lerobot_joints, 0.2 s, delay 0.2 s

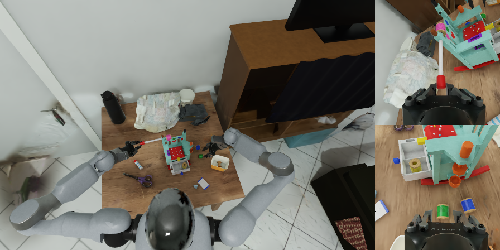R joints 27 47 -94 80 48 -6 -47, 504 -150 66, 0 51 -86, 100 5 3, 44. L joints 20 2 34 -122 -27 16 20, 492 243 220, 66 -44 -61, -74 -23 -63, 19. Camera -81 -37 1403, 52 0 -86, 3 -100 2
{"right_j1.pos": 26.7, "right_j2.pos": 46.9, "right_j3.pos": -94.0, "right_j4.pos": 80.4, "right_j5.pos": 48.1, "right_j6.pos": -5.8, "right_j7.pos": -47.4, "right_grip.pos": 43, "left_j1.pos": 19.7, "left_j2.pos": 1.5, "left_j3.pos": 34.3, "left_j4.pos": -122.1, "left_j5.pos": -26.7, "left_j6.pos": 16.1, "left_j7.pos": 19.6, "left_grip.pos": 19}

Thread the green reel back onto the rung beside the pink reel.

{"right_j1.pos": 25.2, "right_j2.pos": 48.2, "right_j3.pos": -94.3, "right_j4.pos": 77.2, "right_j5.pos": 48.3, "right_j6.pos": -4.2, "right_j7.pos": -48.9, "right_grip.pos": 43, "left_j1.pos": 19.7, "left_j2.pos": 1.5, "left_j3.pos": 34.3, "left_j4.pos": -122.1, "left_j5.pos": -26.7, "left_j6.pos": 16.1, "left_j7.pos": 19.6, "left_grip.pos": 0}
